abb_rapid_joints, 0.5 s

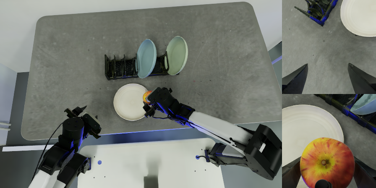R joints 47 87 43 -1 5 4, 281 -25 80, 52 45 -73, 66 -75 0, 67. L joints -27 33 32 -42 -13 37, 212 239 158, 72 -12 -69, -62 -57 -54, 60. Camera 65 22 853, 30 -1 -96, -6 -100 -1
T_ROB_R: MoveAbsJ [47.5,87.0,42.6,-0.9,4.5,3.7], vmax, fine, tool0;
T_ROB_R: g_MoveTo 67.3;
T_ROB_L: MoveAbsJ [-27.3,33.1,32.0,-41.9,-12.8,36.9], vmax, fine, tool0;
T_ROB_L: g_MoveTo 59.6;

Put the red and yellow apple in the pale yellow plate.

T_ROB_R: MoveAbsJ [53.4,101.0,51.4,4.6,4.4,4.0], vmax, fine, tool0;
T_ROB_R: g_MoveTo 49.8;
T_ROB_L: g_MoveTo 60.2;
